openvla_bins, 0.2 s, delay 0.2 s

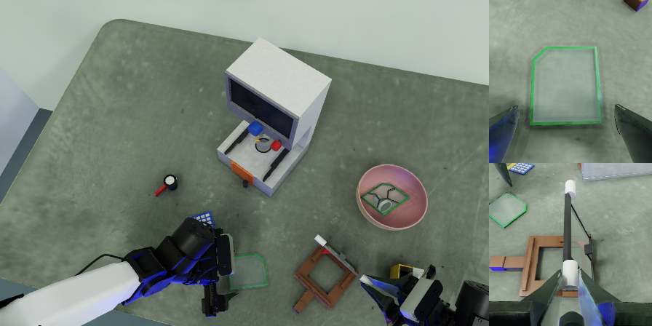R 234 227 661, -61 -24 75, 69 -63 36, 12. L -28 228 734, 57 30 77, 10 90 -43, 82. Camera 787, -1 -42 -91

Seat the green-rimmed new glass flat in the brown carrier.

128 128 128 128 128 128 18 131 129 131 128 128 128 240
